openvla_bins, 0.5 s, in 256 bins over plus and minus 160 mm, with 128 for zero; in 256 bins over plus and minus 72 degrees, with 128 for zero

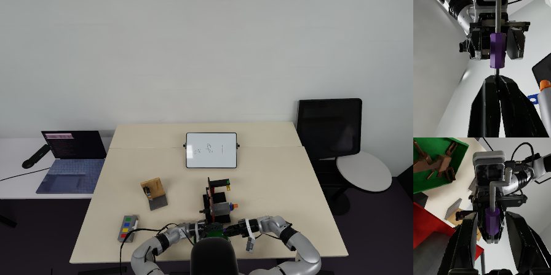R 77 387 835, -94 30 15, -19 -13 -97, 28. L 60 363 841, 97 -20 -16, 19 12 98, 3. Camera 1009, -2 -67 -75

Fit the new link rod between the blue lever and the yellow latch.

128 128 128 128 128 128 0 128 128 128 128 128 128 0
